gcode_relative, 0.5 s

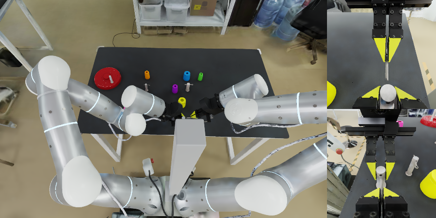R 391 -130 73, -8 70 -71, 99 10 0, 3. L 384 -70 50, 7 -70 -71, -99 -11 0, 19. Camera -85 8 969, 50 3 -87, 4 -100 -1

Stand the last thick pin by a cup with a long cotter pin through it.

T1 G91 G1 X-1.0 Y4.7 Z0.0 A0.0 B0.0 C0.0 S0.0
T2 G91 G1 X0.0 Y0.0 Z0.0 A0.0 B0.0 C0.0 S0.0
